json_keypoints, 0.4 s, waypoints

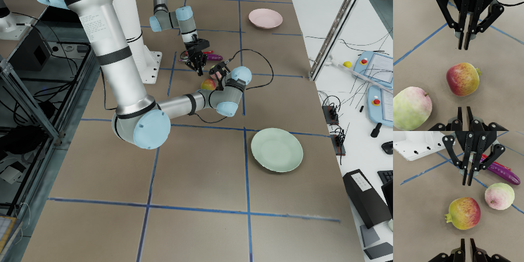R 458 -218 69, -25 53 -81, 76 63 17, 12. L 365 -103 73, 29 -35 -89, -77 -64 0, 11. Camera 403 -1132 1001, -3 58 -82, 100 7 1
{"right": {"points": [488.4, -280.7, 166.6, 446.0, -227.7, 66.4, 470.2, -207.5, 71.9]}, "left": {"points": [330.4, -61.1, 180.1, 353.4, -113.3, 73.3, 377.6, -93.2, 73.3]}}

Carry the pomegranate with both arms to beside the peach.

{"right": {"points": [484.4, -275.5, 146.4, 442.4, -222.3, 46.1, 466.3, -202.5, 51.6]}, "left": {"points": [334.5, -66.8, 159.6, 357.1, -119.2, 52.9, 381.7, -98.8, 52.8]}}
